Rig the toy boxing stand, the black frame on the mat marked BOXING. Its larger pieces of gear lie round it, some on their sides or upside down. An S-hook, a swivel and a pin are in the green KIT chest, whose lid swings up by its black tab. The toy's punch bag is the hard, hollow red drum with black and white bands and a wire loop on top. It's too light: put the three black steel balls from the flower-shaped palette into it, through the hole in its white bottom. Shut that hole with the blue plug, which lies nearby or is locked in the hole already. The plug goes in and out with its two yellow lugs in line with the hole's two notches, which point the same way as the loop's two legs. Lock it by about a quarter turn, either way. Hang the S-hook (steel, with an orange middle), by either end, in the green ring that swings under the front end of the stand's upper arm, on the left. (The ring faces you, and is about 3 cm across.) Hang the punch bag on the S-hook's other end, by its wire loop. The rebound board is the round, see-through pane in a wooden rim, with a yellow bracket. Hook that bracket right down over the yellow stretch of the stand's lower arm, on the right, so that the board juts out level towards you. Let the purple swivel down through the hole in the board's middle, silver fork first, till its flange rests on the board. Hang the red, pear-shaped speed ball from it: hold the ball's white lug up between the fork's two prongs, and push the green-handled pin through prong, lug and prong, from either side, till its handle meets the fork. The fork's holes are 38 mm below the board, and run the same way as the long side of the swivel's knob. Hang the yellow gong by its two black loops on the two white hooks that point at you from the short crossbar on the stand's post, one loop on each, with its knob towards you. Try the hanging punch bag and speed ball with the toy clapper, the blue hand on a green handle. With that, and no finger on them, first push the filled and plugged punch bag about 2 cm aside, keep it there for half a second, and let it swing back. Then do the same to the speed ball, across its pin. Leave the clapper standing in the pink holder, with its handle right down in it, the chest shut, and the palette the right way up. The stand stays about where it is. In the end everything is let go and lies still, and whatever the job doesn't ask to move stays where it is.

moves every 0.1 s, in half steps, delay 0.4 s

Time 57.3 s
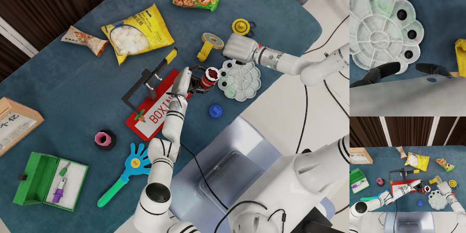C579 R555753353500600499410500544024e630657333 L531738330596520519478512597050e488671234

R499530497
R499520497
R499512497
R500506500
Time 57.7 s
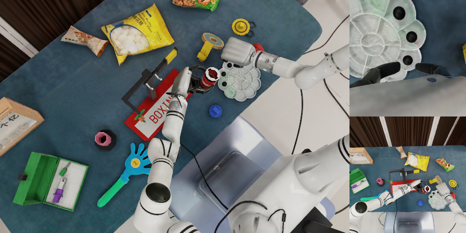C579 R554760353500600499410500544024e629664332 L531738330596520519478512597050e488671234

R501504498
R501504498
R501504498
R501504498498500499478
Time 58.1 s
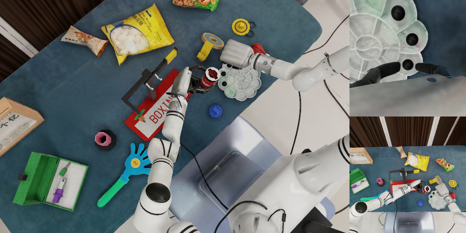C579 R554764353500600500410500544024e628667331 L531738330596520519478512597050e488671234

R501504498498500499478
R501502498498500499489
R501502498498500499489
R501502498498500499489
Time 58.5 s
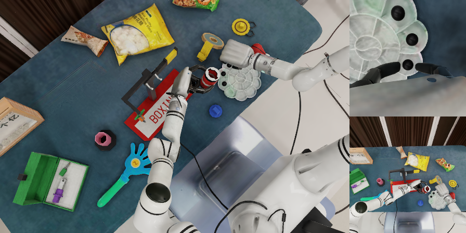C579 R554764353500600500410500544020e628667331 L531738330596520519478512597050e488671234

R501490498
R501478498
R498460504
R497448507
R494464508
R495484506
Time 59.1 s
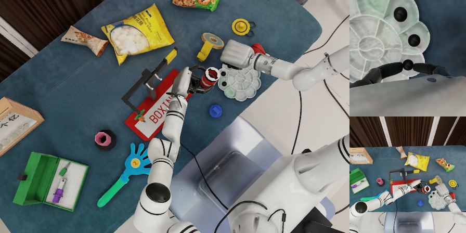C579 R555763352500600498410501544016e629666332 L531738330596520519478512597050e488671234

R496494503
R496494503
R496494505
R496494505
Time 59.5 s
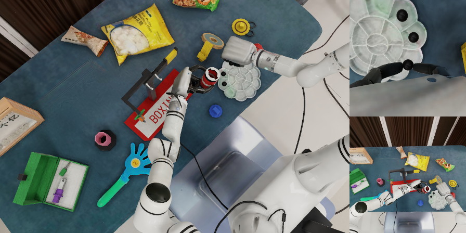C579 R555757352500600498410501544016e629660333 L531738330596520519478512597050e488671234

R498496504
hold
hold
hold
hold
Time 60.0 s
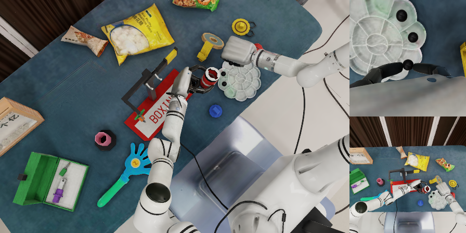C579 R554757352500600498410501544016e629660333 L531738330596520519478512597050e488671234

hold
R494490495
R489478490498498504490
R474452481498494508490
R468434474498492508490
R460422467497492510490
R460416467499492511490
R457416464498492513490
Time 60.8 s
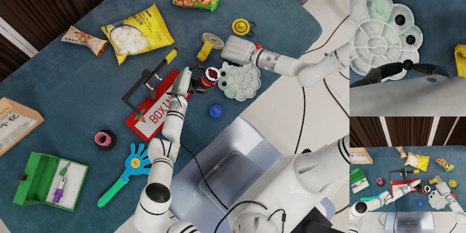C579 R553754351499600498410500544016e629659333 L531738330596520519478512597050e488671234

R457418461498492513490
R454430453497490510490
R448440446497490510490
R463472462497494507490
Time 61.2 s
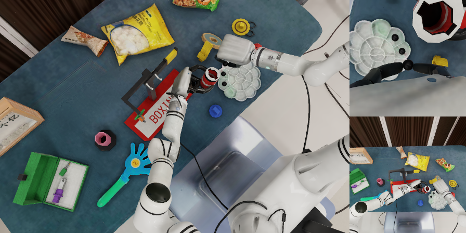C579 R544736343491599495408493537016e628648335 L531738330596520519478512597050e488671234

R483500481
R494510490499498502490
R496512494
R501518498
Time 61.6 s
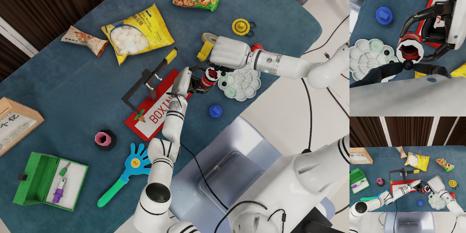C579 R535723334483598493406486532016e625642335 L531738330596520519478512597050e488671234

R503520499
R503518499
R503514499
R503510499
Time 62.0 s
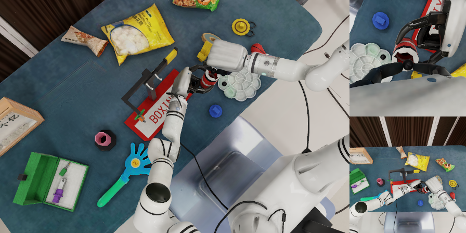C579 R533724332481598493406485530016e624645335 L531738330596520519478512597050e488671234

R503506499
R504506497
R504506497
R503504499
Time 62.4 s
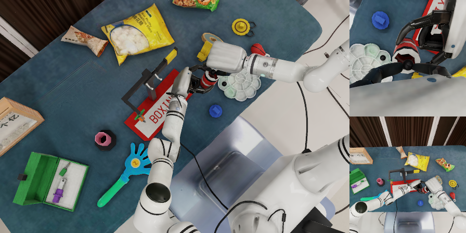C579 R533726332482598492406485530016e624647335 L531738330596520519478512597050e488671234

R501502498
hold
R500502500499500497527
R500502500499500497527
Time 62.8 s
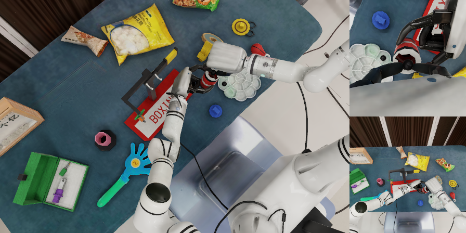C579 R533726332482598492406485530016e624647335 L531738330596520519478512597050e488671234

R500498500500500500514
hold
hold
hold
hold
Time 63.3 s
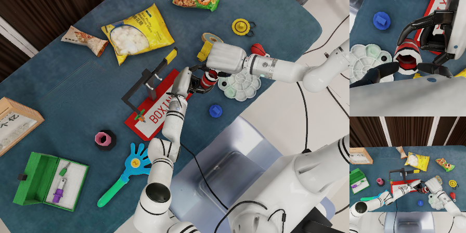C579 R533727332483598492406486530030e624647336 L531738330596520519478513597050e488671234

R500492500
R500482500
R501478507500504500500
R505480513499510497500
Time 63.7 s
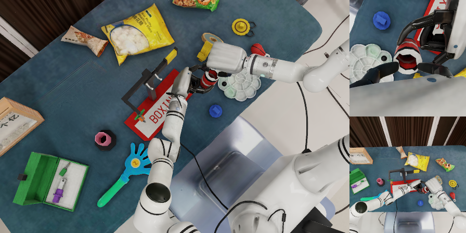C579 R533727332483598492406486531031e624646335 L531739330596520519478513597050e488671234

R515504525499522493487
R520526532496530489487
R523542527494534490495
R519544525495534491500
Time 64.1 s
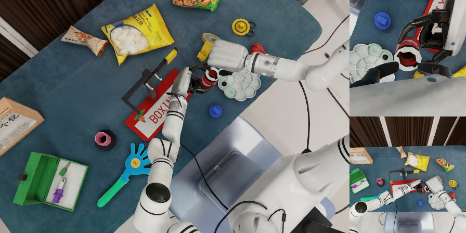C579 R534724333483598492407487533031e623644335 L531739330596520519478513597050e488671234

R517546519498534490500
R516546517500534491500
R518546509500534491500
R519546507500536491500
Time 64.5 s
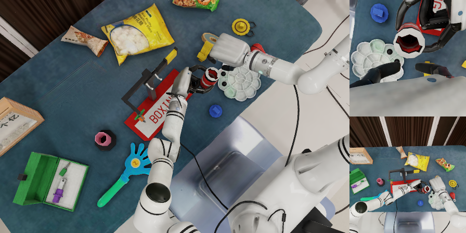C579 R538729339488599493415494553024e617647336 L531739330596520519478513597050e488671234

R516542503501532494500
R515534501503526495500
R513528502502520496500
R504516500501512498500
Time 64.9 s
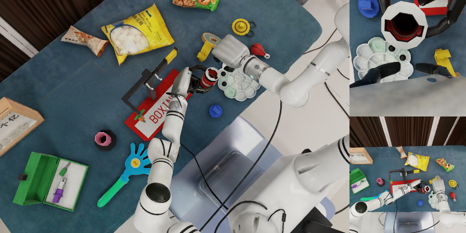C579 R543739343494600495431499573024e607659335 L531738330596520519478513597050e488671234

R505512498501510498500
R505512498503510499500
R505514498501510498500
R505512498501510498500
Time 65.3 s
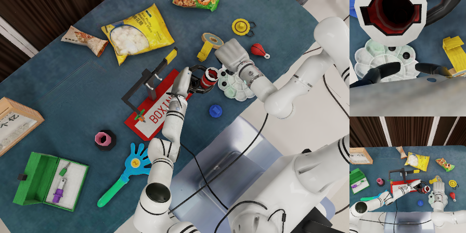C579 R546745344497600497445501583024e600668331 L531738330596520519478513597050e488671234

R505512498501510498500
R504514497500510500500
R503512499500508500500
R501506498
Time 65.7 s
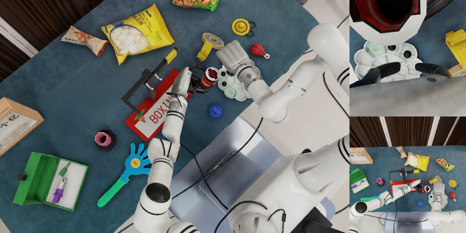C579 R547748344498600498450500587024e598672329 L531738330596520519478513597050e488671234

hold
hold
hold
R498508499
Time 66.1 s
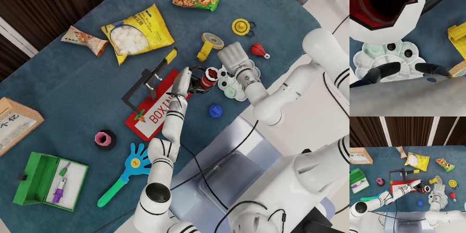C579 R548750344499600499456500590024e596675327 L531738330596520519478513597050e488671234

R498514499
R500530500
R502544501
R501546498500500500500
R499542497
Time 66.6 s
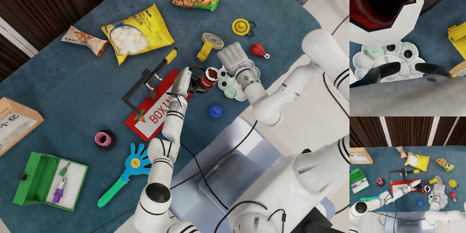C579 R548751344498600499457500590024e596676327 L531738330596520519478513597050e488671234

R501536498
R503532499
R501522498
R502512496
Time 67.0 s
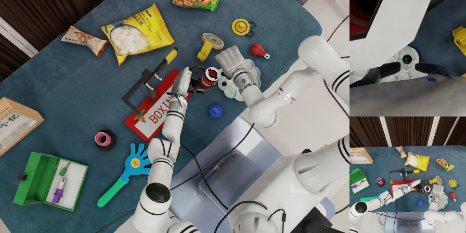C579 R548759344498600500457500590023e596680324 L531738330596520519478513597050e488671234

R501506498
R502504496
R502504496
R504504497
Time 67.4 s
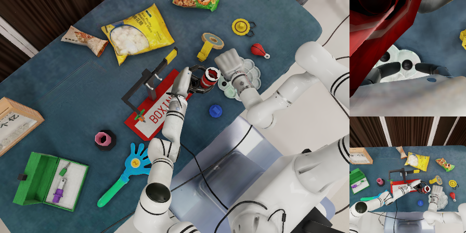C579 R548764344498600500457499590023e596683322 L531738330596520519478513597050e488671234

R504504497500500500479
R502504496500500500479
R501502498500500500489
R501502498500500500490
R501502498500500500490
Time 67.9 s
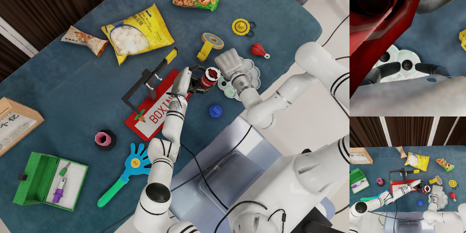C579 R548764344498600500457499590019e596683322 L531738330596520519478513597050e488671234

R501490498
R501478498
R500460504
R497446510
R496464509
R496484509
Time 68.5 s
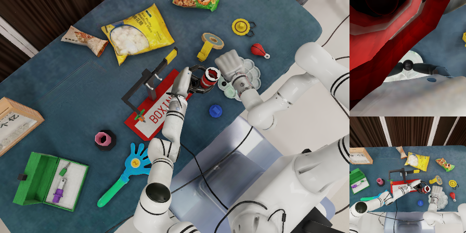C579 R548764343498600499456500590015e596683322 L531738330596520519478513597050e488671234

R497492507
R497492507
R497492507
R497494505
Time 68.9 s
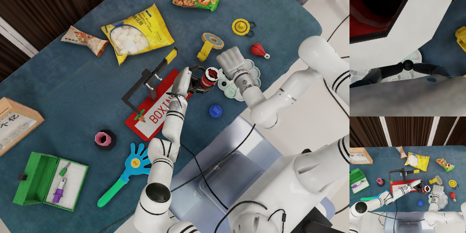C579 R548757343498600499457500590015e596680325 L531738330596520519478513597050e488671234

R498496504
hold
hold
hold
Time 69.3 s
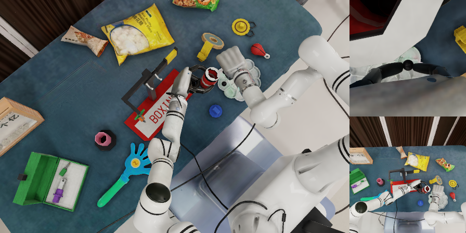C579 R548757344498600500457500590015e596679325 L531738330596520519478513597050e488671234

R496492500500496500490
R491486500499492502490
R482472505500480504490
R478460505501472507490
R479452507503470508490
R478450505503468508490
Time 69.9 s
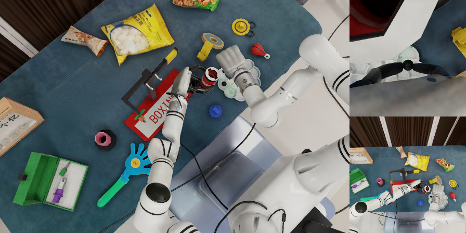C579 R548755344497600500455499589015e597678326 L531738330596520519478513597050e488671234

R477446502503466508490
R479446499502466505490
R482446496502466505490
R483444490502466505490
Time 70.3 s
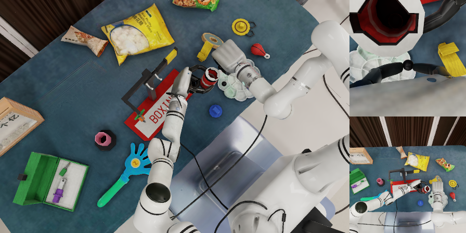C579 R542746345492600500438495578015e602668331 L531738330596520519478513597050e488671234

R485446480502466505490
R487450472500464504490
R491462458501464503490
R493468450501466503490
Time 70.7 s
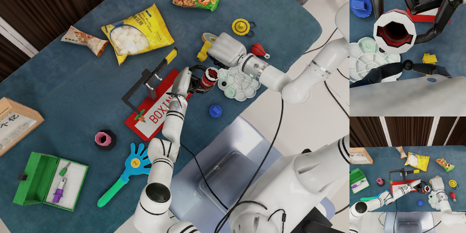C579 R537734344487599499421490560015e609654336 L531738330596520519478513597050e488671234

R498492459497476501490
R502508481501488498490
R504514491
R503514495
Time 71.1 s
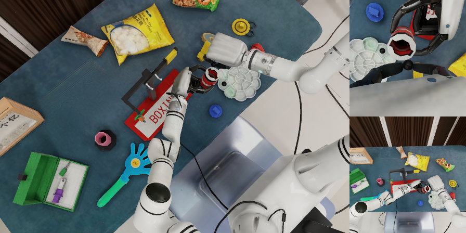C579 R533723336483598496408486538015e617642336 L531738330596520519478513597050e488671234

R503518499
R504520502
R504520500
R504516500
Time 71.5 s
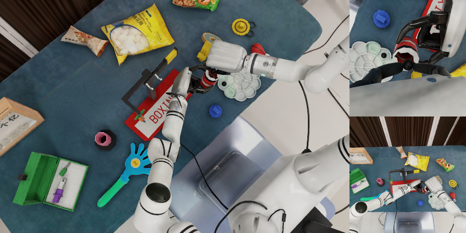C579 R533723332484599495405486529015e618641336 L531738330596520519478513597050e488671234

R504510500
R502506501
R503504499
R503504499
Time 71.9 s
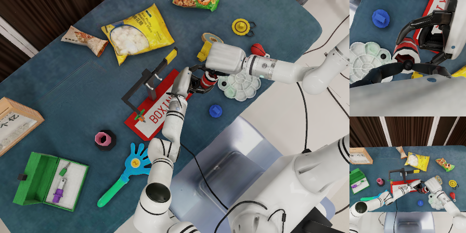C579 R533726332484599495405486529015e618643336 L531738330596520519478513597050e488671234

R503504499
R503504499
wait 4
R500500500499498502527
R500500500499498502527
R501500503501500498515
R501500503501500498505
hold
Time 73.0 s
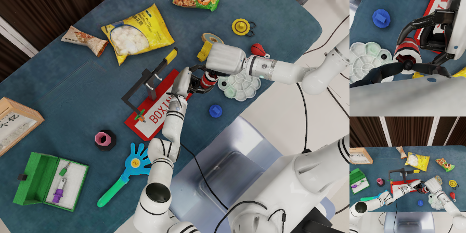C579 R533727332484599495405486530015e618644336 L531738330596520519478513597050e488671234

hold
hold
R500492500
R500482500
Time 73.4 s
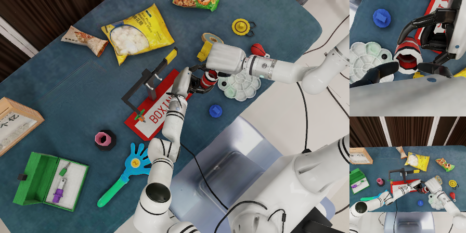C579 R533727332484599494405486529031e618644336 L531739330596520519478513597050e488671234

R505482513497502501500
R510488525493506501500
R520520536492508498487
R524546538490508497487
